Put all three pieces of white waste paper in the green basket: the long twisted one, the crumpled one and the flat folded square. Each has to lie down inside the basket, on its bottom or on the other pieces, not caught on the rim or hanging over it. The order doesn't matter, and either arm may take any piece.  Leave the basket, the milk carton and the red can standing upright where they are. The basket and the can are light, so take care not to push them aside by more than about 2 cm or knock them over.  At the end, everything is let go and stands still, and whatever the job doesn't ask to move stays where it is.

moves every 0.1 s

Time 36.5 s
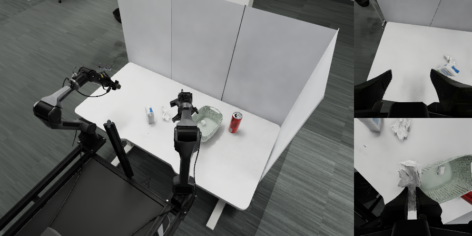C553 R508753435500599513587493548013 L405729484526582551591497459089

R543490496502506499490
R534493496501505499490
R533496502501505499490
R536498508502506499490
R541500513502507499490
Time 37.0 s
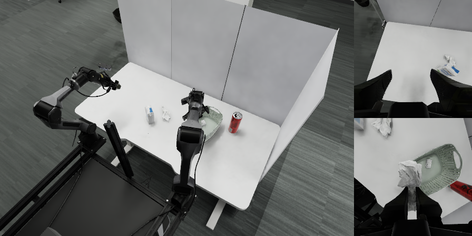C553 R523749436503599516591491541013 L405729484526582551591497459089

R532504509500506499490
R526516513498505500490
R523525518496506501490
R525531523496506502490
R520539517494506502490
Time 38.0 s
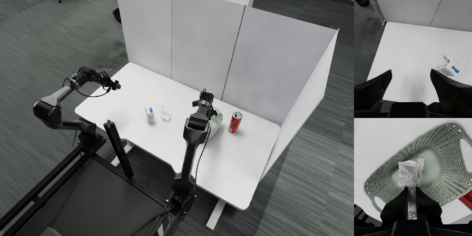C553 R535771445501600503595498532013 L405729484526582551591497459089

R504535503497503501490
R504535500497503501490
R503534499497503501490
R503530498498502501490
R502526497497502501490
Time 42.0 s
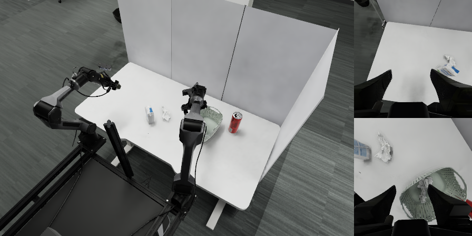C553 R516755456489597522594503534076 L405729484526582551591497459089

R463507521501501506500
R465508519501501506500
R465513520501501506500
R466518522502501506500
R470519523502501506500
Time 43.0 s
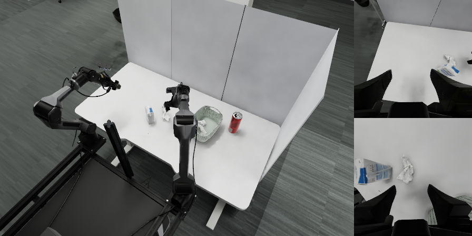C553 R489765469474594523592517535076 L405729484526582551591497459089

R486511513501502503500
R486511512501502503500
R486510511501502502500
R489509510
R491508510501502502500
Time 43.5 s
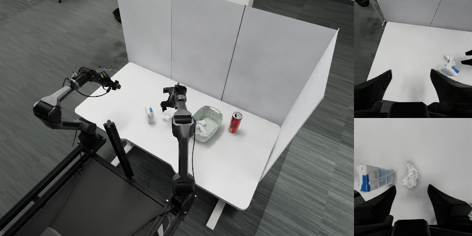C553 R484768471472593523592519535076 L405729484526582551591497459089

R493507509
R494507509
R493507508501501502500
R494507508
R496506507
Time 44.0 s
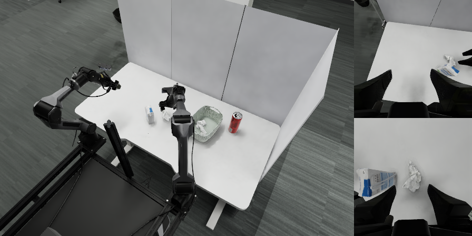C553 R481769472470593523592521534076 L405729484526582551591497459089

R499505506
R500504505
R500503505
R500503505
R500504505
R500503504
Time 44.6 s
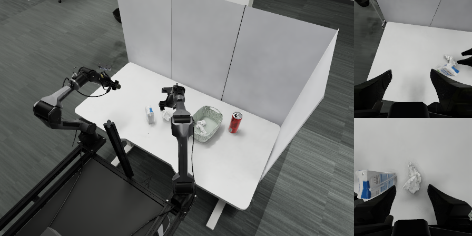C553 R481770473470592524592521534076 L405729484526582551591497459089

R500502503
hold
hold
hold
hold
R498513502
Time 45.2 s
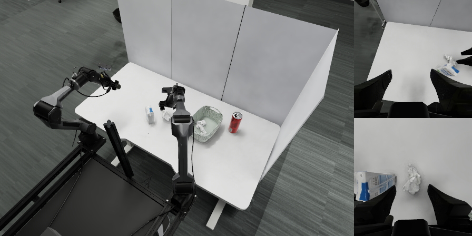C553 R481771474470592525592521534076 L405729484526582551591497459089

R497526504
R496533504
R496536503
R496530501
R497524500
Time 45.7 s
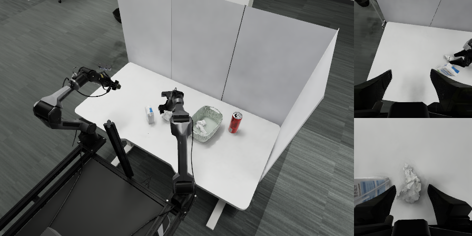C553 R479782476470592525592521533076 L405729484526582551591497459089

R498516499
R499512499
R499508498500499499460
R500506498500499499460
R500504497500499499460
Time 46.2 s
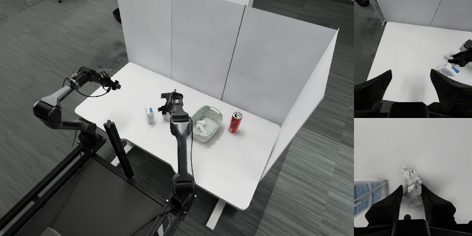C553 R479785477470592526592521533036 L405729484526582551591497459089

R501503497499499499460
R501503497499499500471
R501502497499499500485
R501502497499499499485
R501502497499500500485
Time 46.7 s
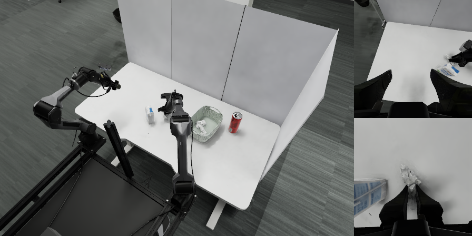C553 R479785476470592526592521533015 L405729484526582551591497459089

R503483495
R506463493
R509443491
R511430491
R510447495
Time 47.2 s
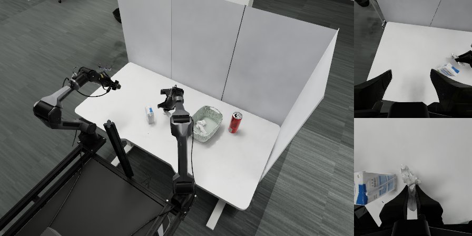C553 R479771473469592524591522534015 L405729484526582551591497459089

R509469498
R507487500
R505494500
R505494501
R504494501
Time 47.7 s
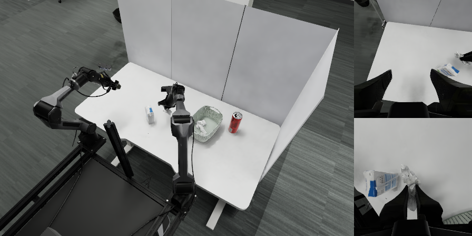C553 R480767473469592524591522534015 L405729484526582551591497459089

R504494501
R502494501
R501495501
R500497501
hold
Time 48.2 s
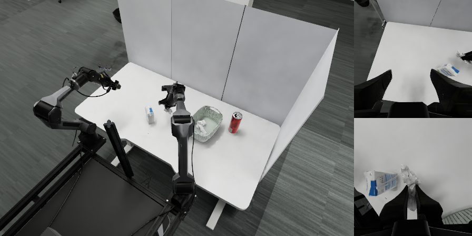C553 R481766473470592525592521534015 L405729484526582551591497459089

hold
hold
R510494496499502500490
R521489493498505499490
R532484488498509499490
R537484485497511500490
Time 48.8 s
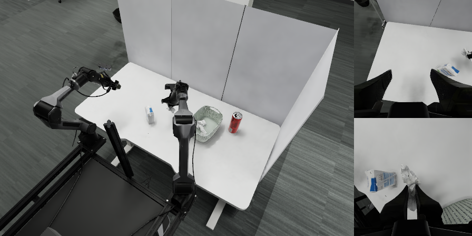C553 R488761472472592526594521528015 L405729484526582551591497459089

R539485483496512500490
R526492487497508500490
R526494485497508500490
R529493483497509500490
R534491480496510500490
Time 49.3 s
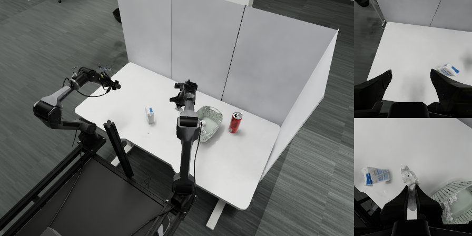C553 R500755466476593527597521514015 L405729484526582551591497459089

R525494486497508500490
R527496485497508500490
R529497482496509500490
R534496478496511500490
R526498483497508500490
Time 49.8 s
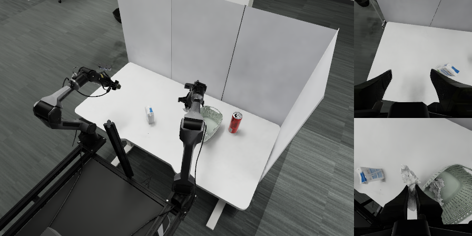C553 R513751461480594528598521500014 L405729484526582551591497459089

R527500483497508500490
R529502482497509500490
R535503478497510501490
R526503484498508501490
R527505484498508500490
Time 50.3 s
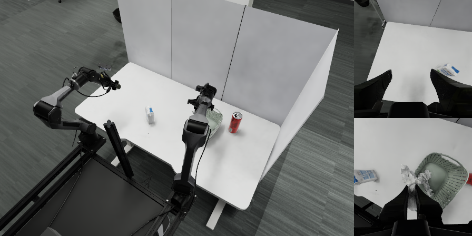C553 R526750454483595528597521487014 L405729484526582551591497459089

R530507483498510500490
R535508480498511500490
R527506486499509500490
R519519492499509500490
R513532496498509500490
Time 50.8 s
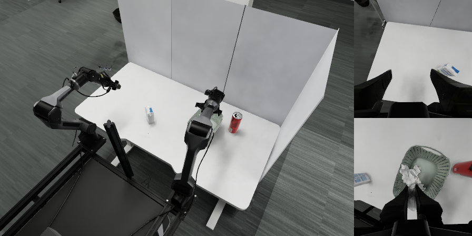C553 R536753448487595528595520475014 L405729484526582551591497459089

R511540497498510501490
R506545499497508501490
R503551501497506501490
R500541501498504501490
R498537501498503500490
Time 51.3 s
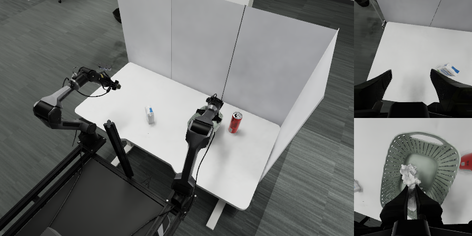C553 R538767447489596526592520466014 L405729484526582551591497459089

R497534501
R497530501
R497526500
R497518500499500501533
R496513500499500501533
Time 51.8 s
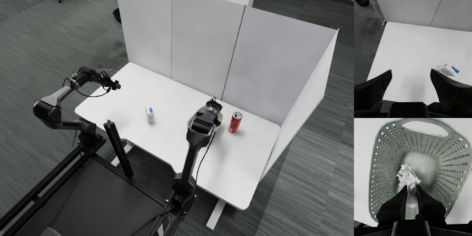C553 R539774447490596526591519464031 L405729484526582551591497459089

R496511500499500501525
R496510500499500501506
R496510500
R496510500
R496509500
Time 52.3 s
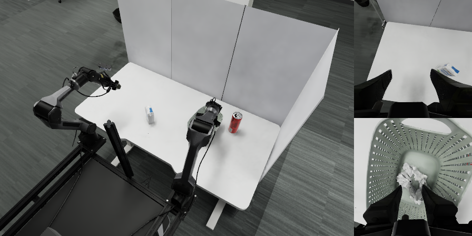C553 R538775447490596525591519464047 L405729484526582551591497459089

R497492500
R498475500
R497456494
R496440490
R495434482502499499540
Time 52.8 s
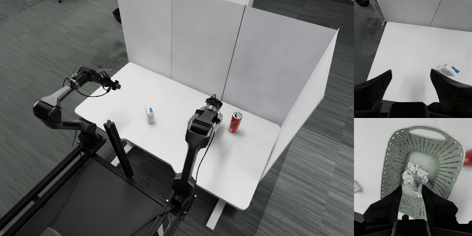C553 R537764446488596526591521463054 L405729484526582551591497459089

R494436475502499498540
R493445469502500498539
R492453466502500498520
R495471474501500499508
R498485484
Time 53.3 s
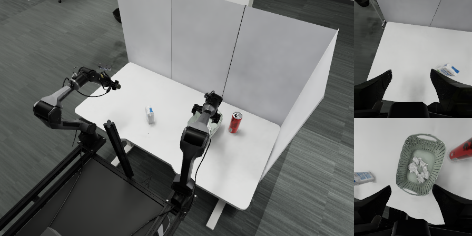C553 R533746437489595529591521465100 L405729484526582551591497459089

R502494492
R503497494
R503496495
R503496495
R502496496
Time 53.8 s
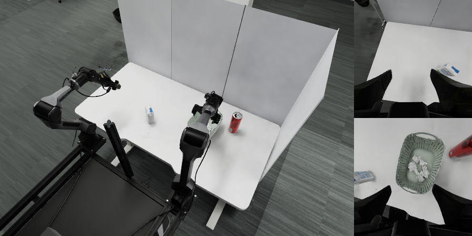C553 R533745436489595529591521465100 L405729484526582551591497459089

R501497497
R501498498
hold
hold
hold
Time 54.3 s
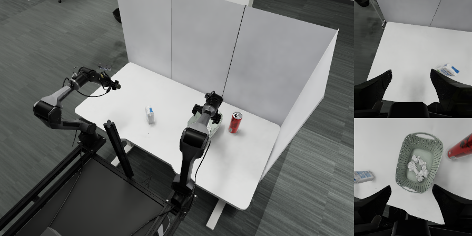C553 R533744435490595529591521465100 L405729484526582551591497459089

hold
hold
hold
hold
hold
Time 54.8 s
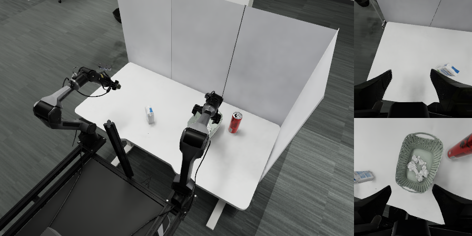C553 R533744435490595529591521465100 L405729484526582551591497459089

hold
hold
hold
hold
hold
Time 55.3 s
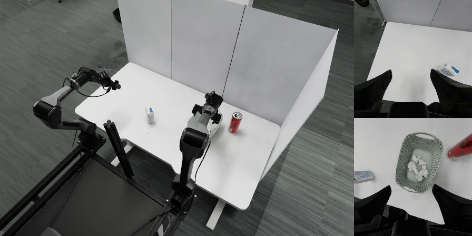C553 R533744435490595529591521465100 L405729484526582551591497459089

done
